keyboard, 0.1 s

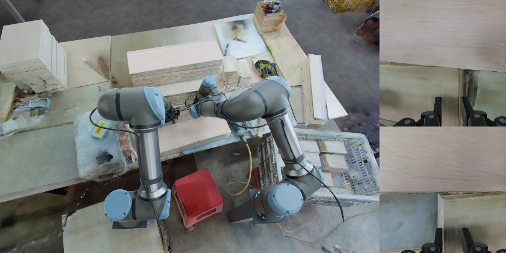R 26 1178 742, -28 96 -10, -90 -29 -33, 25. L -106 1178 694, 28 96 10, -90 29 -33, 25. Camera 1242, 0 88 47, 100 0 0

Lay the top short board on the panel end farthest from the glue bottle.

R> a1 f3 L> d1 f2 w1 x1
